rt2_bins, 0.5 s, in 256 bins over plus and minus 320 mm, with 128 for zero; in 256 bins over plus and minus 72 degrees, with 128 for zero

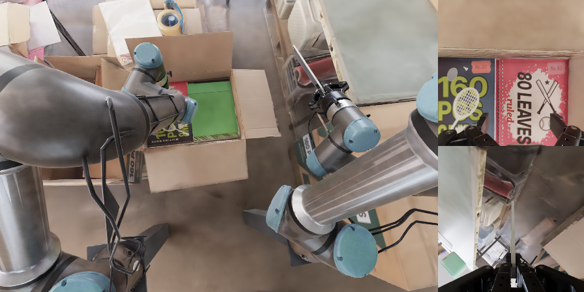R 489 -428 502, 76 -21 -61, -26 76 -59, 6. L 605 136 292, 6 -1 -100, 100 1 6, 88. Camera 168 46 1150, 23 -13 -97, -15 -98 10

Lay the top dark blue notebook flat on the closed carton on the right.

0 90 83 129 123 127 80 255 129 128 125 128 128 128 0
